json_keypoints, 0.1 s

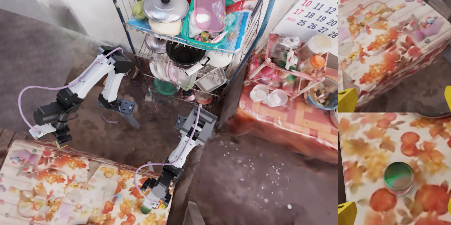R -412 -118 -112, -76 23 -61, 27 96 2, 91. L -259 381 12, -67 39 -64, 51 86 0, 93. Camera -212 -145 868, 23 7 -97, 27 -96 0
{"right": {"points": [-321.0, -145.3, -38.7, -427.2, -171.2, -113.0, -397.2, -64.6, -110.6]}, "left": {"points": [-179.4, 334.5, 88.8, -230.7, 430.2, 12.4, -288.0, 332.3, 12.5]}}

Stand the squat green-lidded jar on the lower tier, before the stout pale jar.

{"right": {"points": [-328.9, -142.9, -44.0, -435.2, -169.2, -118.2, -405.4, -62.2, -115.6]}, "left": {"points": [-179.6, 334.6, 88.9, -230.6, 430.7, 12.5, -288.3, 331.9, 12.5]}}
